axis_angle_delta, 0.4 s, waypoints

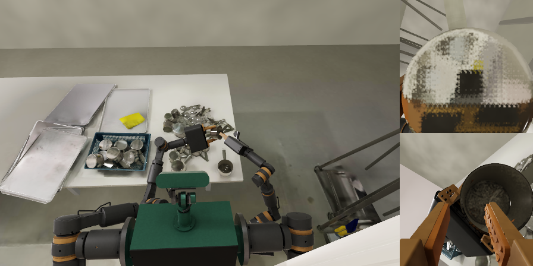R 494 -187 300, 76 62 -16, 28 -55 -79, 24. L 540 -152 256, 16 -96 21, 42 26 87, 66. Camera -163 -27 1265, 57 -4 -82, -4 -100 2

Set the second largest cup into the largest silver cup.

right position: 2.7 3.1 -1.2; rotation: -0.72 0.49 0.49 2.2; gripper: 2.3
left position: 0.0 0.0 -0.1; rotation: 0.17 -0.99 0.03 0.1; gripper: 5.5
